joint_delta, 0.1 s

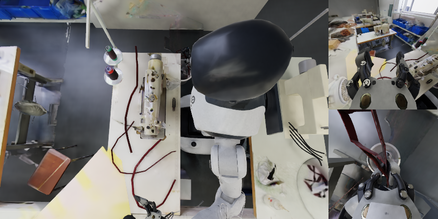R joints -86 -72 149 -14 -82 -11 -8, 56 -587 -224, 28 -50 -82, -87 -49 0, 3. L joints 104 -51 -153 -123 1 -30 -57, 368 423 550, 90 -42 -8, -42 -91 0, 68. Camera 250 168 1202, 0 -18 -98, -100 -2 0

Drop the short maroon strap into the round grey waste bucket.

R500500500498500499501497 L500500500500500500500501
